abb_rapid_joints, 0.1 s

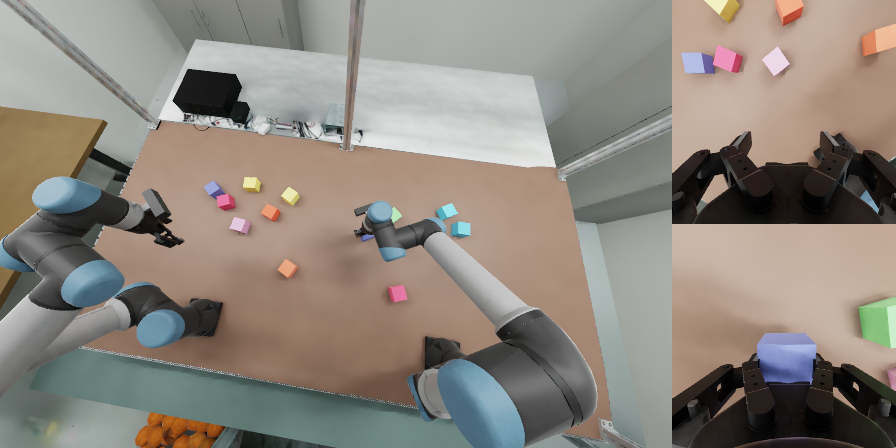R joints -154 -64 101 -127 -90 -2, 475 -144 88, -1 0 -100, 48 -88 -1, 51. L joints -205 -117 117 -88 -89 18, 321 534 320, -3 3 -100, -67 -74 0, 85. Camera 250 -34 959, 27 4 -96, 15 -99 0
T_ROB_R: MoveAbsJ [-153.9,-63.9,101.5,-127.1,-89.8,-2.3], vmax, fine, tool0;
T_ROB_R: g_MoveTo 50.9;
T_ROB_L: MoveAbsJ [-204.6,-117.0,117.0,-88.0,-89.3,17.6], vmax, fine, tool0;
T_ROB_L: g_MoveTo 84.9;

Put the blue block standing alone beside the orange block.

T_ROB_R: MoveAbsJ [-153.8,-64.1,101.3,-127.0,-89.8,-2.2], vmax, fine, tool0;
T_ROB_R: g_MoveTo 10.9;
